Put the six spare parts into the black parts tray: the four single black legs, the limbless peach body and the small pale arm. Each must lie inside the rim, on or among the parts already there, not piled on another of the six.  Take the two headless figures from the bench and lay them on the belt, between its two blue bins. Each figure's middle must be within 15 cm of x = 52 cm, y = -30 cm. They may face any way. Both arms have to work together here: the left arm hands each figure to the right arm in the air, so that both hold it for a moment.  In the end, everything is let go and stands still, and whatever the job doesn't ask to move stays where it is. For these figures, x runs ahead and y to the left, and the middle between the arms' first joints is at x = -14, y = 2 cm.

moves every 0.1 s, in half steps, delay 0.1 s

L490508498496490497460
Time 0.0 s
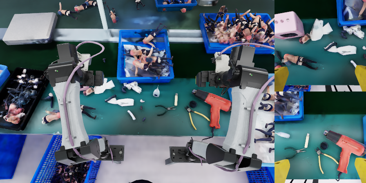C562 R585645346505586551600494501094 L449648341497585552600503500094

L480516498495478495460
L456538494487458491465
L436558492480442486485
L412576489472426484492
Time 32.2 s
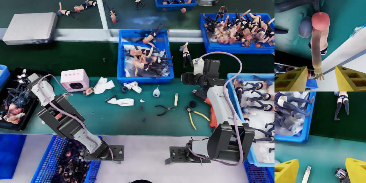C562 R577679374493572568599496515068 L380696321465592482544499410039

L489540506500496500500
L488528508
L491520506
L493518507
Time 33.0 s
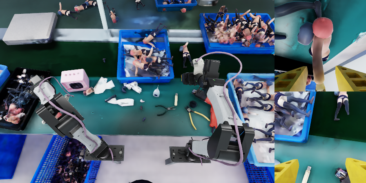C562 R577679374493572568599496515068 L380700321465592482545499411039

L496508501
hold
hold
hold
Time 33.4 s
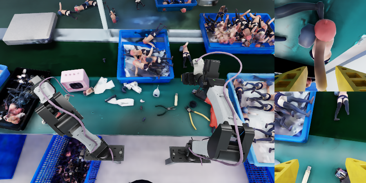C562 R577679374493572568599496515068 L379702322466592482545499411039

hold
R500500498500500500514 L500500498500500500461
R500500498500500500514 L500500498500500500461
R500500500500500500508 L500500500500500500483
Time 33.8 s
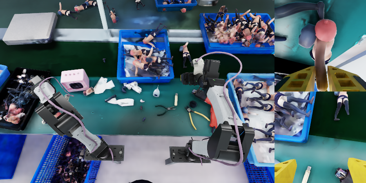C562 R577679374493572568599496515078 L379702322465592482546499411015

L500500498500500500488
L500500498500500500488
L500500498500500500488
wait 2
L503500496498500498490
L507502493
L511488494501494496490
L513476494505488497490
L529446510524472501490
L546416525542458504490
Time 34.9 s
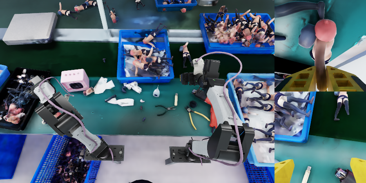C562 R577679374493572569599496515082 L380702321466592481549500413013

L578408540562444506490
L602410551577434505490
L626430553580428495490
L639452548579424481490
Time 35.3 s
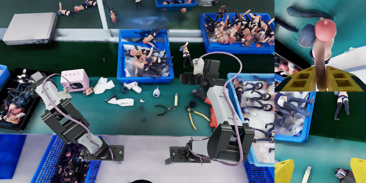C562 R577679374493572569599496515082 L391692324466594497569523431013

R502500500500500498500 L641462548578420468490
R502500500501498496500 L643460552577418460490
R493496496506494491500 L647452553571420449490
R481492492509488485500 L650450554567422440490
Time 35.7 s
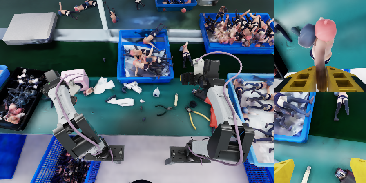C562 R577679374493572569599496515082 L413688329474595518590530470013

R446486473517474477500 L653448552557424428490
R412482452522462470500 L657450549549426418490
R377474433530448463500 L657448549534428411490
R363468428536442460500 L659446550523432405490
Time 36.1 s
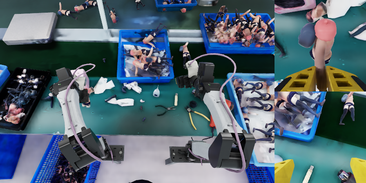C562 R567677370490568573595484528082 L435683335493593535599504509013

R357470429541440459500 L658442547507434403490
R359472430543440459500 L654432548496436404490
R360472432546442462500 L649428552484440407490
R361470430549442467500 L647432549473444409490
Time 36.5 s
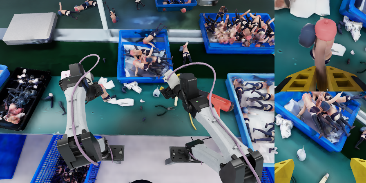C562 R539671356472555579574460554082 L457678342520591537585465540013

R366472435548448475500 L638438543465452418490
R371474440544452482500 L629440538462458425490
R398492470533466486500 L606442531467466441490
R418512494523478488500 L591446526471474451490
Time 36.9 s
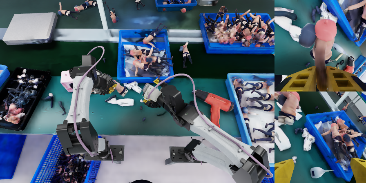C562 R515667343451542576548440564082 L475673349543586527557451566013

R450528515512490490500 L568452519481482464490
R474526519507498493500 L552456516489490473490
R487508512507500497500 L537462509496496481490
R495500505 L529464508501500486490
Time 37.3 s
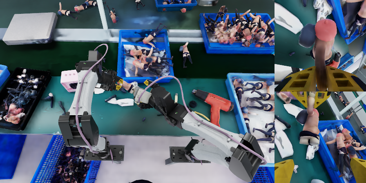C562 R506671345448541575540435564082 L483670352551583522542454578013

L524466505505502487490
L522468504506504489490
L522468504506504489490
R498502498 L522468504508504489490
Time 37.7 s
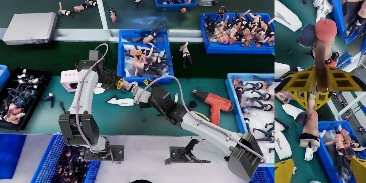C562 R506671345448540576540434563082 L484670353552583521540454579013

R499504496 L517472505508504491490
R499506496 L512480502505504493490
R500506498 L506486503
R502508498 L502494500
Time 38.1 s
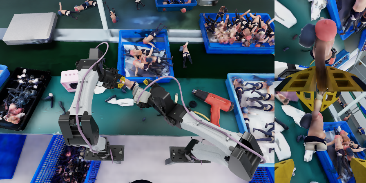C562 R505670345448539576540433562082 L486666353556580522539451578013

R502506498
R500506498
hold
hold
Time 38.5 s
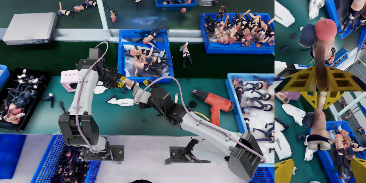C562 R506671345448540576540433562082 L486666353557579522539450577013

hold
R489500512503506507500
R481498525504512511500
R466516540502512511500
R457530551498512508500
R461526553498510508500
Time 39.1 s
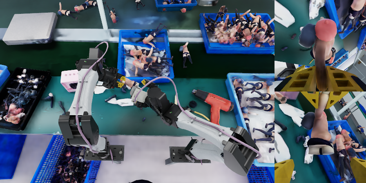C562 R503675348451540578542433561082 L486666353557579522539450577013

R463506554502508511500
R471480543506506513500
R479470537508504514500
R487470526506504511500
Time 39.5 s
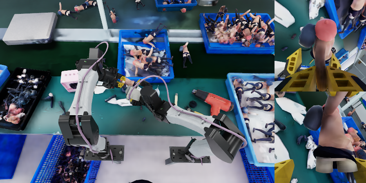C562 R497682354453542578542434562082 L486666353557579522539450577013

R492474521504504509500
R495478517503504507500
R495478515503504507500
R497480514501504506500
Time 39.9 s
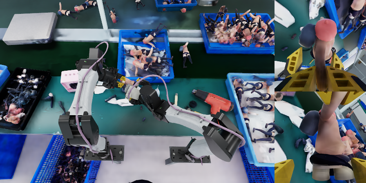C562 R497681355453540578544434561082 L486666353557579522539450577013

R497480514501504506500
R498484512501502506500
R501494506
hold
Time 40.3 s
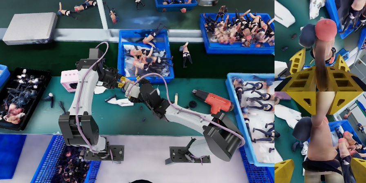C562 R496679356453538579546434559082 L486666353557579522539450577013

hold
hold
hold
hold
R498502500500500500460
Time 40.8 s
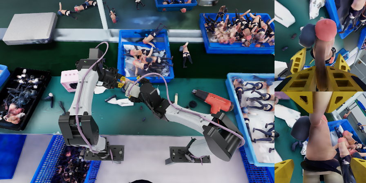C562 R496679357453538579547434559082 L486666353557579522539450577013

R498502500500500500460
R500502500500500500460
R500498500500500500460
R500498500500500500460
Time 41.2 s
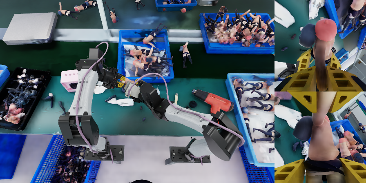C562 R496679356452539579546435560047 L486666353557579523540450577013

R502498500500500498460
R502498500500500500460
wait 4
L501502494498500502534
L500502490496502501534
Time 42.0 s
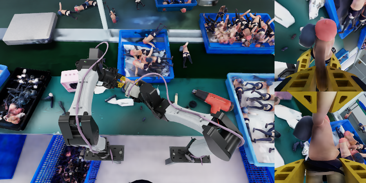C562 R496679356452539579546435560047 L486666353557579523540450577017

R500502498 L490494490496502501525
R499502496498500498490 L477488493
R511502496494502497490 L464476507504504501500
R525502497491504496490 L455468522510504502500
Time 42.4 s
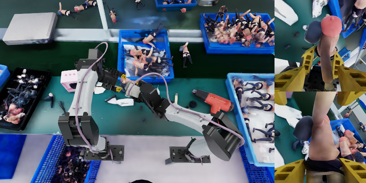C562 R497680357453540579546435561047 L484665351556580521540451578045

R558478505487512502490 L465484522520516504500
R587450513489520506490 L481504515523528507500
R614414522491528515490 L484526507536546513500
R625396529492532519490 L480542506548560517500
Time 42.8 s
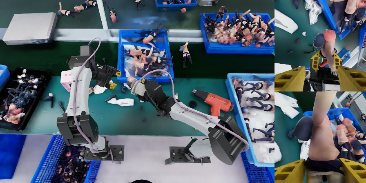C562 R508679359461546579550438561047 L479662353555580526547445569045

R634408534492536521490 L470558506559572524500
R637426537490538520490 L466560508568580526500
R641464540490540520490 L466560510576586529500
R642486544489540522490 L463558511580590530500
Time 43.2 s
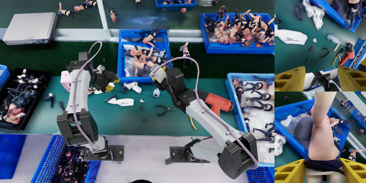C562 R532663368477543587569444546046 L474672350555579526570439538045

R639512548491540523490 L463556511584592531500
R634524553493538523490 L461554513585592533500
R625542557495534524490 L463556513585592533500
R624554563495534524490 L463556513585594535500
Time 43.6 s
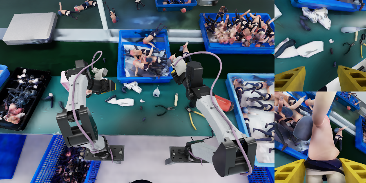C562 R560666377497548588584454528046 L467683348556578529583446486045

R622556565499532524490 L462558515583592535500
R624558565502530523490 L460560515579590534500
R623552567506528524490 L462564515571582532500
R625544571508528522490 L465566513564574529500
